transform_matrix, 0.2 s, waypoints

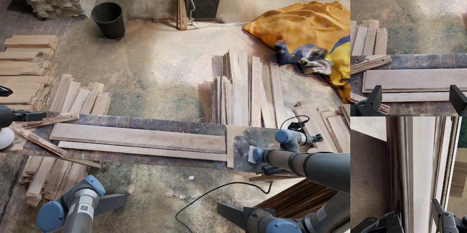R 457 -835 48, 8 -90 -43, 15 -42 90, 40. L 375 539 414, 47 -1 -88, -3 -100 0, 87. Camera 154 -26 1013, 38 3 -92, 7 -100 0
right matrix: 0.986 0.147 0.083 0.457 0.138 -0.417 -0.898 -0.835 -0.098 0.897 -0.431 0.048; gripper: 0.040
left matrix: 0.884 -0.027 0.467 0.375 -0.022 -1.000 -0.014 0.539 0.467 0.002 -0.884 0.414; gripper: 0.087

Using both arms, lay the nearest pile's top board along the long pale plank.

right matrix: 0.985 0.147 0.089 0.461 0.144 -0.417 -0.898 -0.846 -0.095 0.897 -0.432 0.069; gripper: 0.028
